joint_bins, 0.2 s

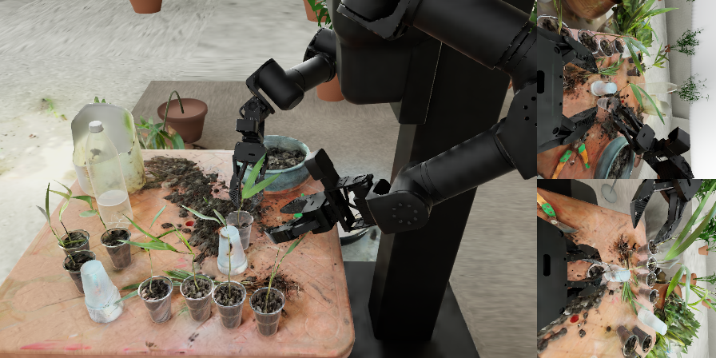R joints 2 -20 48 -109 22 40 42, 245 81 119, 9 64 -76, 99 -14 0, 27. L joints 63 31 -5 -115 9 -13 0, 177 201 168, 77 -36 -53, -42 -91 0, 80. Camera 160 999 826, 2 -83 -56, -100 -3 0

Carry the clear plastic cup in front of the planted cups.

135 111 118 101 126 137 138 72 128 128 128 128 128 128 128 215
